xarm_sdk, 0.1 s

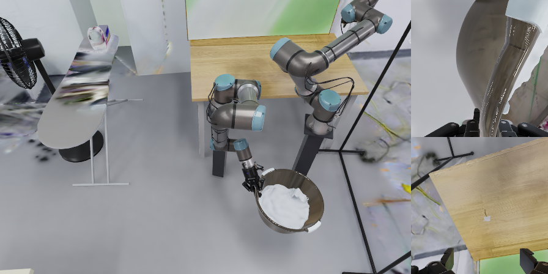R 377 -346 1148, 51 -1 -86, -2 100 -3, 87. L -458 -17 566, -54 -48 -69, 4 -84 55, 19. Camera -1302 52 2027, 62 17 -77, 25 -97 0
right.set_servo_cartesian([377.2, -346.2, 1147.5, -178.2, 30.4, -178.0])
right.set_gripper_position(846)
left.set_servo_cartesian([-457.6, -16.5, 565.8, 141.8, 28.1, -17.3])
left.set_gripper_position(181)

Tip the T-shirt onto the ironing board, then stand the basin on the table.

left.set_servo_cartesian([-476.7, 37.4, 624.4, 141.9, 28.1, -16.8])
left.set_gripper_position(2)
